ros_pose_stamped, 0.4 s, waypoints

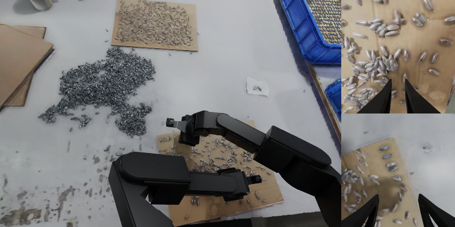R 494 144 49, 7 30 -95, 98 -22 0, 59. L 291 3 42, 2 -11 -99, -100 -9 -1, 20. Camera 259 284 820, 39 -12 -91, -8 -99 10
right_pose: {position: {x: 0.4944, y: 0.1442, z: 0.0491}, orientation: {x: -0.771, y: -0.618, z: -0.120, w: 0.095}}
right_gripper: {position: 0.0591}
left_pose: {position: {x: 0.2912, y: 0.0032, z: 0.0424}, orientation: {x: 0.735, y: -0.675, z: 0.044, w: 0.034}}
left_gripper: {position: 0.0195}

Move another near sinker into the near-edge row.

right_pose: {position: {x: 0.4936, y: 0.1474, z: 0.0593}, orientation: {x: -0.767, y: -0.622, z: -0.129, w: 0.097}}
right_gripper: {position: 0.0598}
left_pose: {position: {x: 0.2872, y: 0.0025, z: 0.0380}, orientation: {x: 0.735, y: -0.675, z: 0.044, w: 0.034}}
left_gripper: {position: 0.0214}
